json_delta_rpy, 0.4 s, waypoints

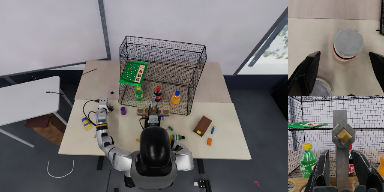R 339 -13 177, 97 -4 23, -4 -100 0, 31. L 400 302 54, 70 -1 -72, -1 -100 1, 67. Camera -150 38 1027, 55 1 -83, 0 -100 -1

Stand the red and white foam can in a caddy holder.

{"right": {"position": {"x": -0.1, "y": 0.0, "z": 0.0}, "grip": 0.39}, "left": {"position": {"x": 21.3, "y": -1.2, "z": -21.7}, "rotation": {"roll": 0.5, "pitch": -0.5, "yaw": -0.5}}}
